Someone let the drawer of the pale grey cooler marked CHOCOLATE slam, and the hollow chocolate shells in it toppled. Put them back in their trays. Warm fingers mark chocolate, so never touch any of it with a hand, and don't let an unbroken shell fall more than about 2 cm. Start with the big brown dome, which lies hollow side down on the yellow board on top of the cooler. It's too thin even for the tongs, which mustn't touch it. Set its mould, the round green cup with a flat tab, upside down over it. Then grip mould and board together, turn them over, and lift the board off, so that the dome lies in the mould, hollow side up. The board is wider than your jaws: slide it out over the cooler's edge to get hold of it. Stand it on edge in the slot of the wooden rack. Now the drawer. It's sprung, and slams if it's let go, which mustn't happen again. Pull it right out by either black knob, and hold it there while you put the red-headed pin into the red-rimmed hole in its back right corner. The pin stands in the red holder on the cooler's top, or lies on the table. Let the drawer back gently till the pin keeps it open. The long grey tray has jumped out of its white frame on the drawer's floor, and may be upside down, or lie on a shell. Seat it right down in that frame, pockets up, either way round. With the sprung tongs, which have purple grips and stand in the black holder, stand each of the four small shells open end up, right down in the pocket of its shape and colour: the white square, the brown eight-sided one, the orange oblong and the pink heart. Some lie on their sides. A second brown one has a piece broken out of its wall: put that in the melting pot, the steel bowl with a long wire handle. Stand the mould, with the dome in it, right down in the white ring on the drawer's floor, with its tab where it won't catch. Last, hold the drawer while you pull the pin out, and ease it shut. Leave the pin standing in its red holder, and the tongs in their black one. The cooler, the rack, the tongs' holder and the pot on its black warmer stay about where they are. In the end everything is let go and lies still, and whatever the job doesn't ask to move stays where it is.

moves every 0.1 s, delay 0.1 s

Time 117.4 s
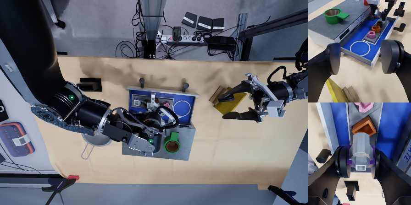C609 R496615204507600503493503400028e447563226 L553598216410514459458499591059e602556278

R499504498e500496498
R499505499e500498499
R501504498
R503504498
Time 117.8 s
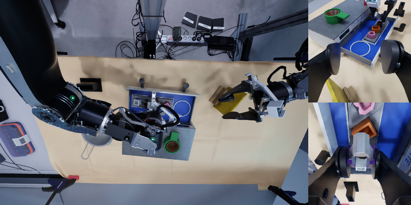C609 R497617203506600502494503400028e448563226 L553598216410514459458499591059e602556278

R502502499
hold
hold
hold
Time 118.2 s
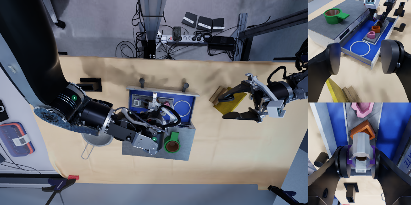C609 R497618203506600502493502400028e449563226 L553598216410514459458499591059e602556278

R497495500
R494490501498501499500
R495494501
R495500499
R498503499
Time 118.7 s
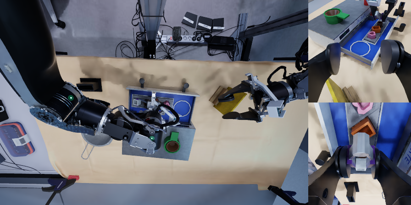C609 R496616204507600501493501400028e447563226 L553598216410514459458499591059e602556278

R498505499
R500506499
R502506498
R501504499
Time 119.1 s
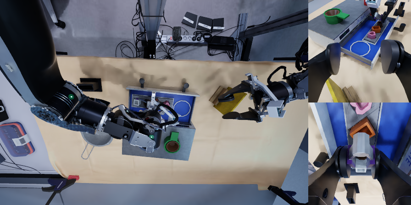C609 R496618203507600500492501400028e447563227 L553598216410514459458499591059e602556278

R501502500
hold
hold
hold
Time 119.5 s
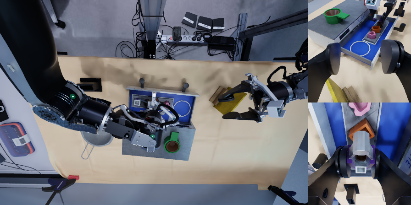C609 R497618203507600500492501400028e447564227 L553598216410514459458499591059e602556278

R500499500500500498500
R499498500500500496500
R498495500499500491500
R496493500499500488500
R492491500499501486500
R491490500499501484500
